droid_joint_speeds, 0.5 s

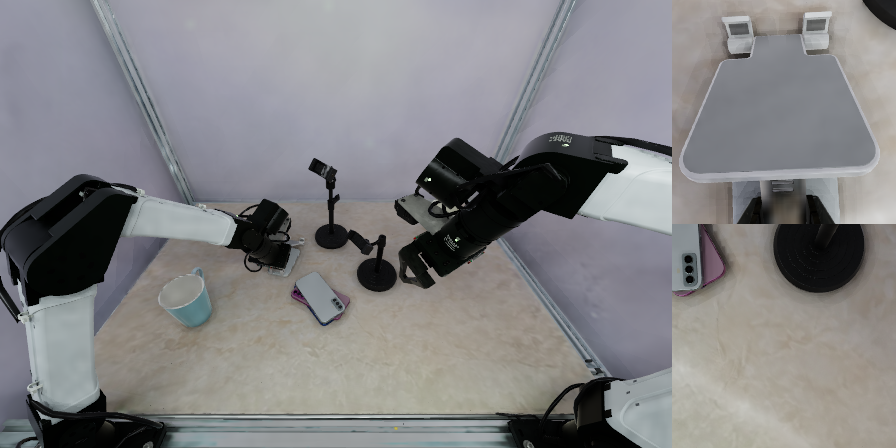R joints 52 84 85 -69 6 16, 218 -157 229, 31 22 -93, 55 -83 -1, 91. L joints -33 116 73 -18 -9 -16, 411 167 29, 48 -12 -87, -25 -97 0, 23. Camera -84 1 575, 77 0 -64, 0 -100 0

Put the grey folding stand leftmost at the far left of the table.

[-0.33, -0.29, 0.06, -0.33, -0.11, -0.31, 0.00, 0.13, -0.10, 0.07, -0.16, 0.07, 0.11, 1.00]
